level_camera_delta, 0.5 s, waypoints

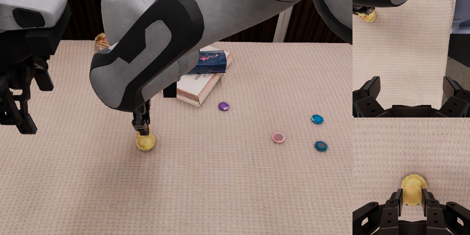R -89 596 491, 0 100 -1, -1 -1 -100, 25. L -223 379 349, 1 100 -4, -2 -4 -100, 85. Camera 672, -2 76 65, 100 3 0

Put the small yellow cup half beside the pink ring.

R500496499501500500475
